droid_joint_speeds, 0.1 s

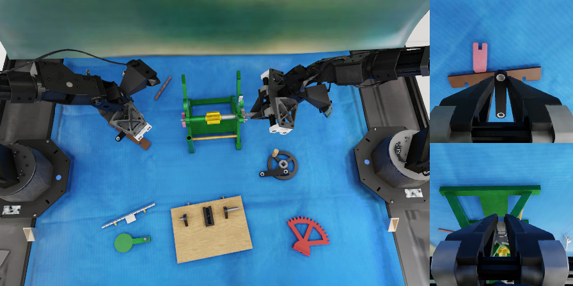R joints -28 -1 41 33 28 123, 131 -116 86, -2 48 -88, -100 -5 0, 8. L joints 24 -5 44 6 43 -27, 130 206 61, 13 -9 -99, -69 -72 -2, 13. Camera -207 3 771, 36 -1 -93, -3 -100 0

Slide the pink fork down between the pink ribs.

[0.00, 0.00, 0.00, 0.00, 0.00, 0.00, 1.00, -0.35, -0.08, 0.18, -0.19, 0.06, 0.24, 1.00]
